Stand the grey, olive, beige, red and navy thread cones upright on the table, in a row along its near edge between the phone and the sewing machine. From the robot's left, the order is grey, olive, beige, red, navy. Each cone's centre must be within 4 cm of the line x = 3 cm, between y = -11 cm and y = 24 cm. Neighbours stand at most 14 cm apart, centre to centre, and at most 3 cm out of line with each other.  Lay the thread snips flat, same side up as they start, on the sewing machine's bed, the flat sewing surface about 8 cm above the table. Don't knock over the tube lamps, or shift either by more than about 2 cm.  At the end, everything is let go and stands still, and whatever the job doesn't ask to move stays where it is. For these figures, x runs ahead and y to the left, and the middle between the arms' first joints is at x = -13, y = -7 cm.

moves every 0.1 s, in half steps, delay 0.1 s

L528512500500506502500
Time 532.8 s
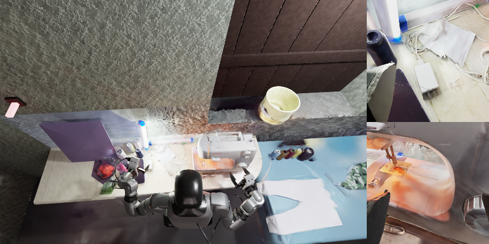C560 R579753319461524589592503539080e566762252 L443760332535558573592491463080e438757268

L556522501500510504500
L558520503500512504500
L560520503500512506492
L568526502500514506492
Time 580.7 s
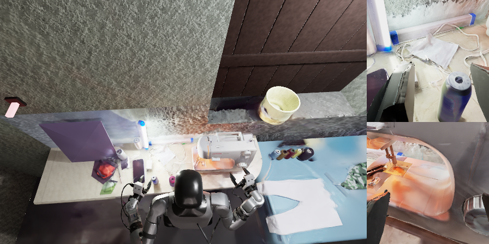C560 R579754319461524589592503539080e566762252 L449765314533522592594499466047e454741230

L456506543496488500500
L458508542496488500500
L457506555498488500500
L454506563500488500500
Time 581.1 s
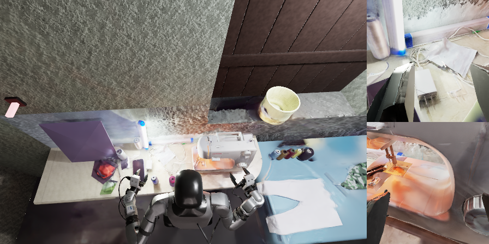C560 R579754319461524589592503539080e566762252 L443766324529523593596499471047e447745237

L454510563498486500500
L454512567498488500500
L463510554498490500500
L463514554496488498500
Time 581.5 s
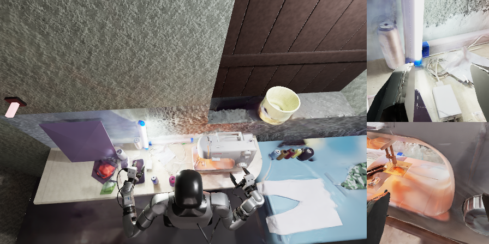C560 R579754319461524589592503539080e566762252 L436767335523522595597499476047e441749247

L464512564496488500500
L471508552498492500500
L469512550498490500500
L465512560498490502500
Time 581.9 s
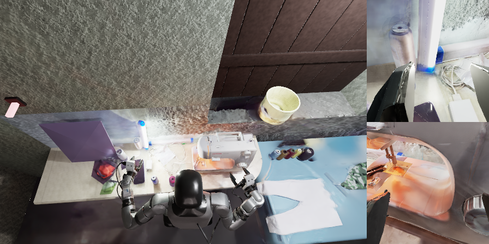C560 R579754319461524589592503539080e566762252 L432769344519524595598497481047e438752257

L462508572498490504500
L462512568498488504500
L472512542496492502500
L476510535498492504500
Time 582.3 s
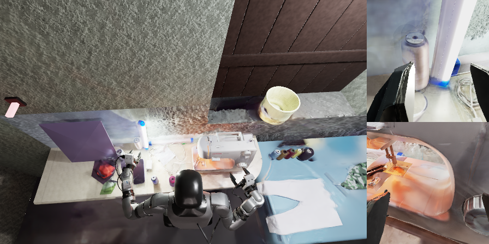C560 R579754319461524589592503539080e566762252 L427771355514524596599496486047e436754267

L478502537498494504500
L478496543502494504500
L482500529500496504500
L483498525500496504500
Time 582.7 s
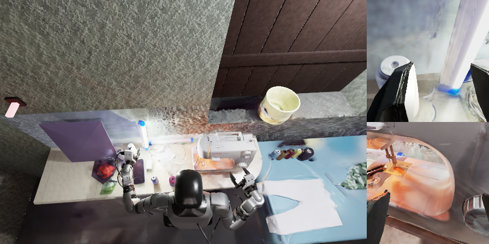C560 R579754319461524589592503539080e566762252 L424772361511525596599496490047e436755272

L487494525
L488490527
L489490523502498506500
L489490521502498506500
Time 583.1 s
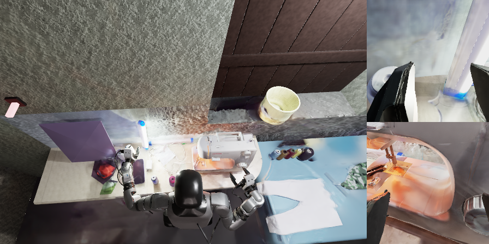C560 R579754319461524589592503539080e566762252 L423774364510526596599496491047e437755276

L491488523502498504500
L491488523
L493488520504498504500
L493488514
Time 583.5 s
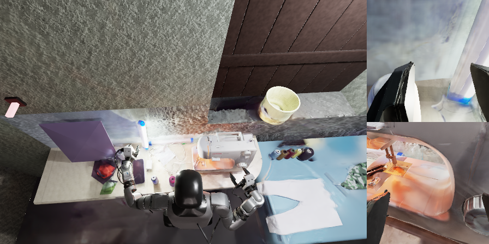C560 R579754319461524589592503539080e566762252 L422774366509526596600496492047e437755279

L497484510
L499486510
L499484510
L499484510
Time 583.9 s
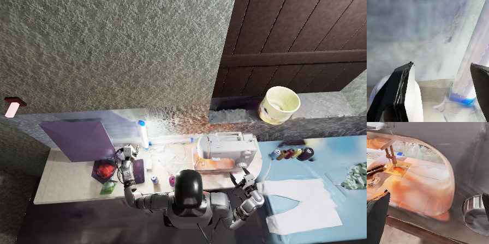C560 R579754319461524589592503539080e566762252 L422773367509525596600497492047e437755279

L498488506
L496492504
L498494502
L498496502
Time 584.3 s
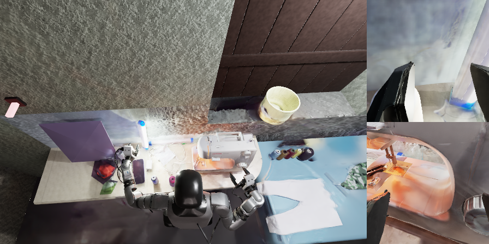C560 R579754319461524589592503539080e566762252 L422773367509525597600497492047e437755280

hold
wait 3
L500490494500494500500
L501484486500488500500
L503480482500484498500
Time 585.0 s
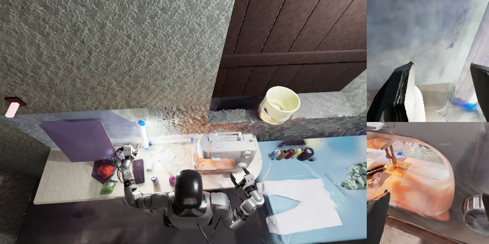C560 R579754319461524589592503539080e566762252 L421772366505526597600499495047e437755278

L505476484502482498500
L501484486502478498505
L497492486502474498505
L495502486502470498500
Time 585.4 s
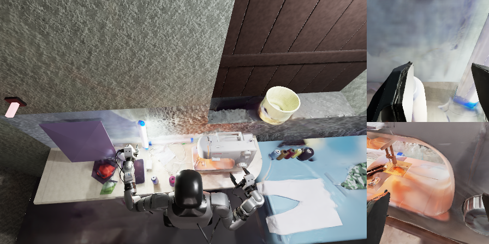C560 R579754319461524589592503539080e566762252 L421769363492525596600499509052e437756274

L493504484502470498500
L493506484502470498500
L491506484500468498500
L491510482500468498500
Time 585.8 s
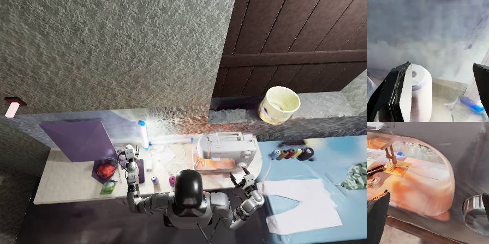C560 R579754319461524589592503539080e566762252 L419770361473525593596499528052e440759272

L491510482500468498500
L497506488500480500500
L499504490498482500500
L499506490498480500500
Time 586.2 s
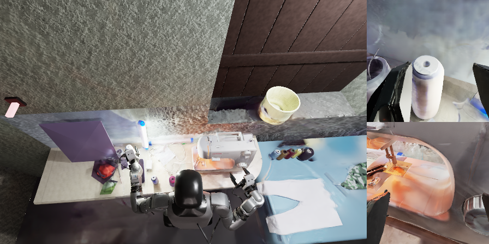C560 R579754319461524589592503539080e566762252 L416771359458525587590499543052e443762273

L499508490500480500500
L499510490500480500500
L497510488500478500500
L502506494500486500500
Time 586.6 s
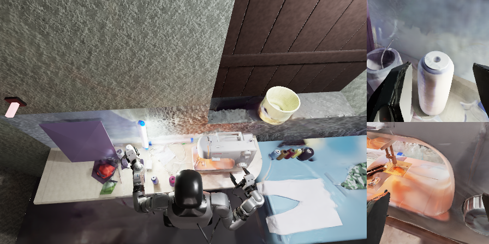C560 R579754319461524589592503539080e566762252 L415772357446525581583498556052e445764274

L506506496
L508504500
L510504499
L510506499
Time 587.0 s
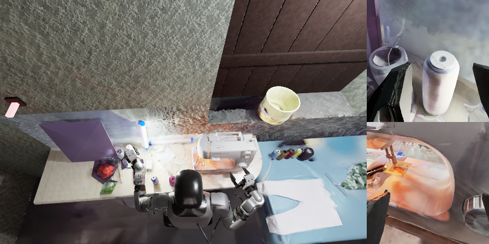C560 R579754319461524589592503539080e566762252 L414772357444525579581498558052e446765274

L510506501
L506506500
L504504500
hold
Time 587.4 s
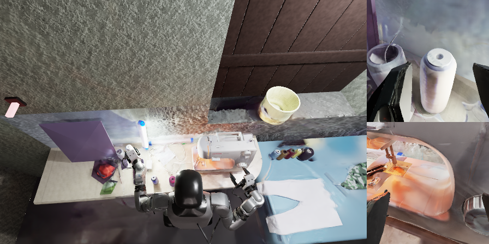C560 R579754319461524589592503539080e566762252 L415772357444525579582499558052e446765274

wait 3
L491506511
L481512523
L474520528
L473524526
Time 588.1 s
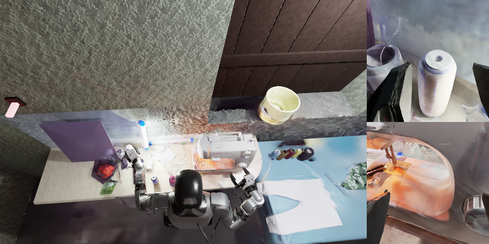C560 R579754319461524589592503539080e566762252 L414774360445525579582498558052e446765277

L479524519
L485524515
L489524511
L492526508
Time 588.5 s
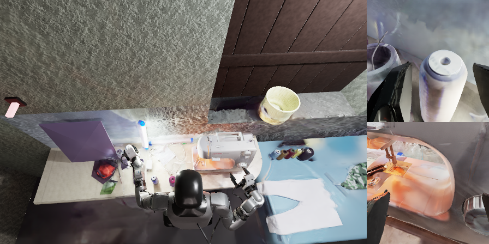C560 R579754319461524589592503539080e566762252 L411778362444525579581499558052e447765280

L496518506
L498510504
L500502504500500500460
L502500504500500500460
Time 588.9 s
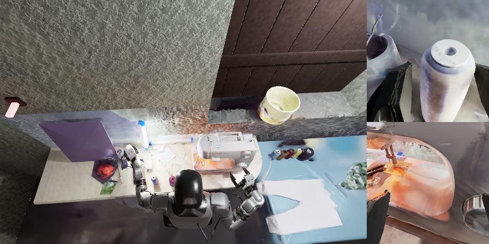C560 R579754319461524589592503539080e566762252 L410781363444525579581499558041e448765281

L502500504500500500460
L502498504500500500460
L502498504500502500460
L504476498
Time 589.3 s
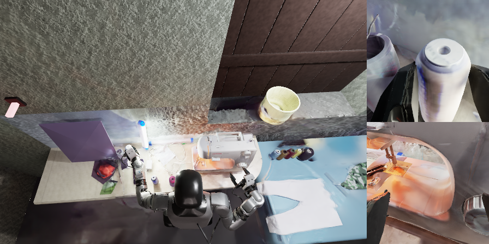C560 R579754319461524589592503539080e566762252 L410781363444526579582499558041e447765281

L510454495
L519430489
L523418487
L518444491
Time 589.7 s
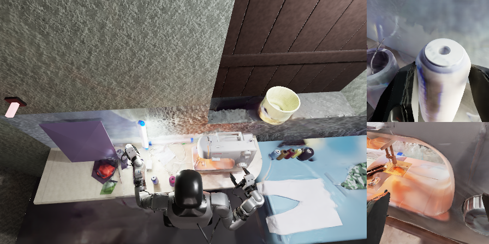C560 R579754319461524589592503539080e566762252 L413772362445526579582500557041e446764280

L508472496
L500494496
L498494498
L496494498
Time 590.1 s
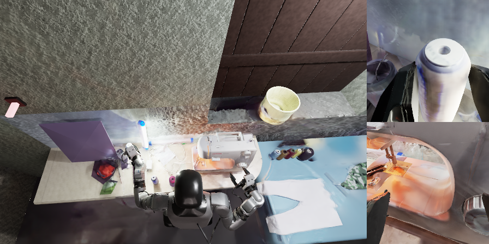C560 R579754319461524589592503539080e566762252 L415769361445526579582500557041e445764279

L496494498
L498494498
hold
hold
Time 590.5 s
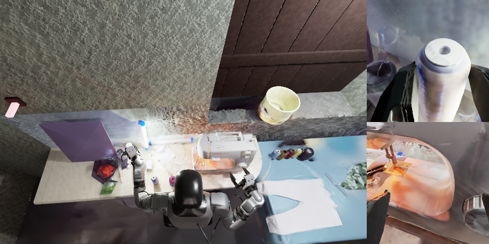C560 R579754319461524589592503539080e566762252 L414768361445525579582499557041e445764279

hold
hold
L523500487500510500490
L549500473500520500490
L568496466502528500490
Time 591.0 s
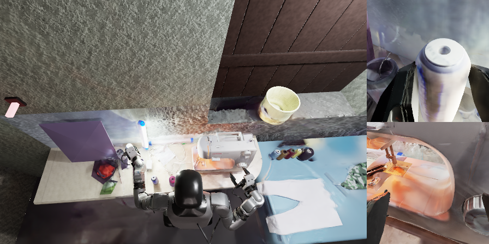C560 R579754319461524589592503539080e566762252 L416769359447526580583500555041e445764277

L578492467504532498490
L561492478504524498490
L561492476504524498490
L564496470502528498490
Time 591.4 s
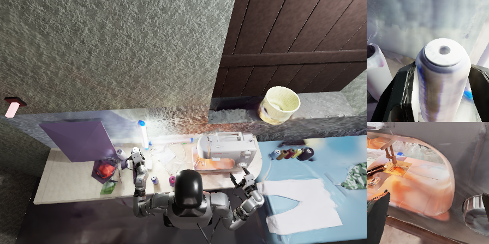C560 R579754319461524589592503539080e566762252 L428768353462525589592501539041e444763266

L562498468502526498490
L564492470504528498490
L570494466504528498490
L570498464502528498490
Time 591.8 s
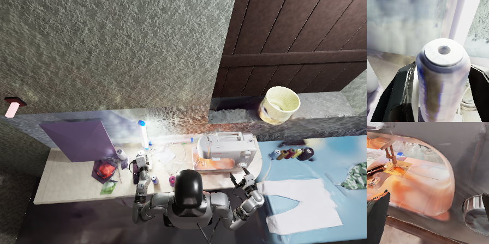C560 R579754319461524589592503539080e566762252 L440769346478526594597500523041e445761257

L572496466504530498490
L574496464504530498490
L570496462502530498490
L572496460502530498490
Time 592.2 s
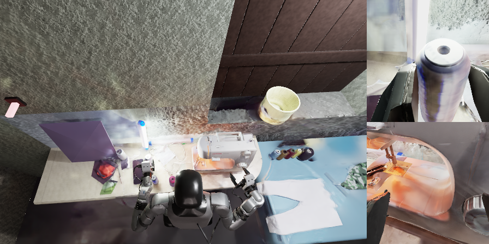C560 R579754319461524589592503539080e566762252 L452768339495526597600499505041e446757249

L572498458502530498490
L572498456502528498490e500464462
L567498450502526498490e504456458
L565500442502526498490
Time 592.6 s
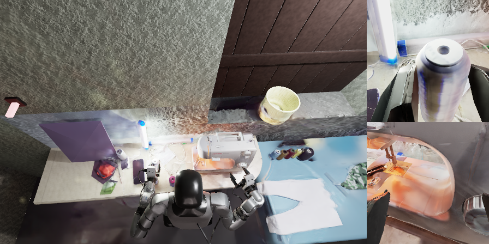C560 R579754319461524589592503539080e566762252 L463768332512526596599500487041e447752242

L545498455504516498490
L539498452504514498490
L537500442502514498490e518450461
L528504436500510498490e522444459
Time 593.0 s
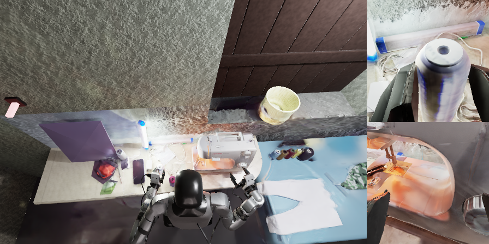C560 R579754319461524589592503539080e566762252 L470768324521525595598500479041e449745236

L519504443502506498490
L509510445
L507514444
L505528456
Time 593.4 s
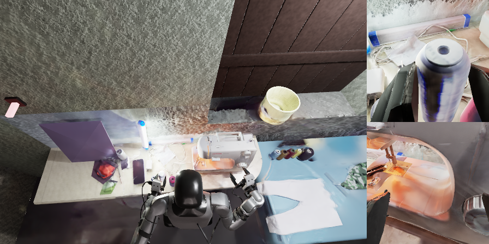C560 R579754319461524589592503539080e566762252 L472769313524524594597501475041e453737230

L504540470
L505548482
L505548486496498496490
L505542488496498496490
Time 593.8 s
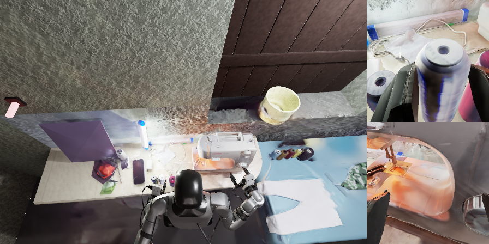C560 R579754319461524589592503539080e566762252 L472775311524522594597501475041e456739229

L505536488494498496490
L505532488494498496490e502508502
L505530488494498496490
L505522488496498496490
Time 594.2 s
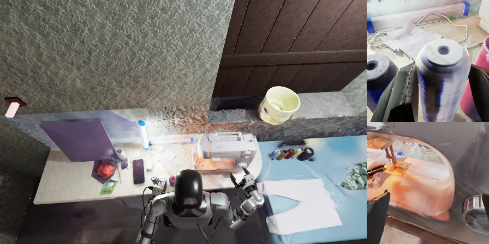C560 R579754319461524589592503539080e566762252 L472779311525522594597501474041e456742230

L505516488496498496490
L505510490496498496514
L505508490496498496509
L505508490496498496506
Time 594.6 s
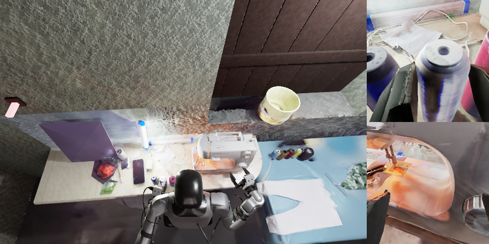C560 R579754319461524589592503539080e566762252 L472780310525522594597501474050e456743230

L505508490496498496500
L504508492
L504506494
L499488488
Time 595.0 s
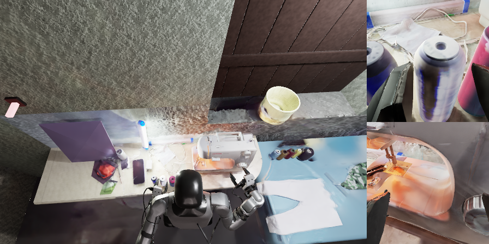C560 R579754319461524589592503539080e566762252 L473781310524523594597499475049e457741229

L497472480
L493446474
L490428473
L491426475504500500514
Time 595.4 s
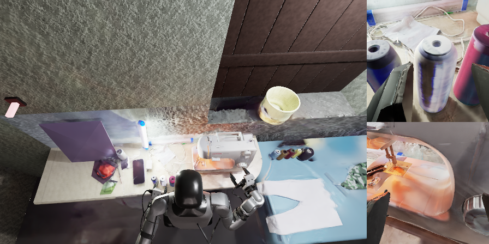C560 R579754319461524589592503539080e566762252 L472775304524526594597499476049e457733227

L491428478506500498514
L493452490506500498508
L496474500506500500500
L498490504
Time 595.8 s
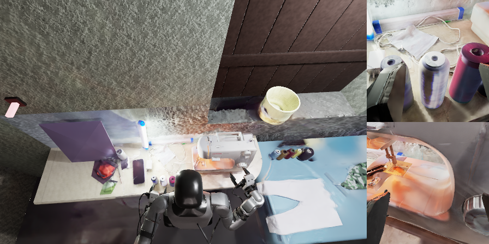C560 R579754319461524589592503539080e566762252 L471767300524524594597499476063e457723226

L500494502
L500496502
hold
hold
